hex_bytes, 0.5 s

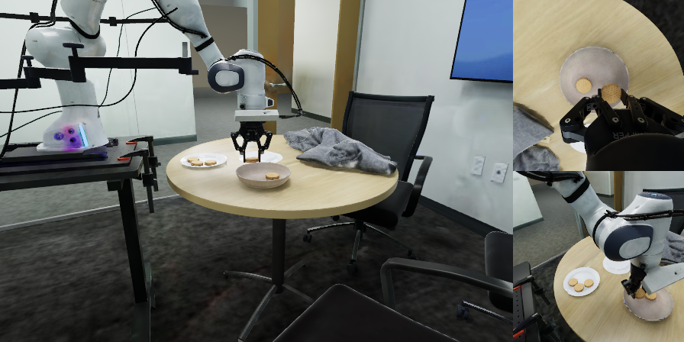R -16 335 1050, 0 100 -2, -99 0 -11, 47. Camera 415, 0 34 94, 100 0 0

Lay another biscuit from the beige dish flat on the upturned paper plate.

5909C58247F67F7854EE8
